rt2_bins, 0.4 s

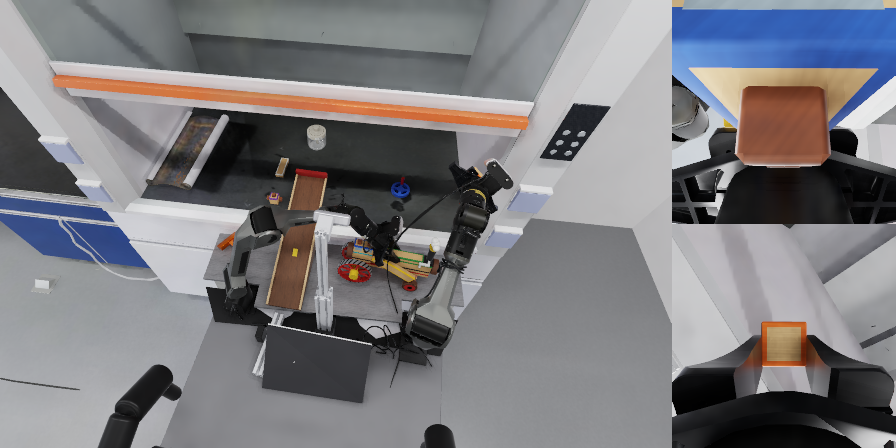R 261 -349 389, 93 -17 -34, 34 78 53, 31. L 167 -191 87, -8 -70 -71, 100 -3 -8, 31. Camera -461 -101 1108, 57 10 -82, 17 -98 1

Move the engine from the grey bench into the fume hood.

0 128 128 128 128 128 128 209 147 142 173 113 128 154 208
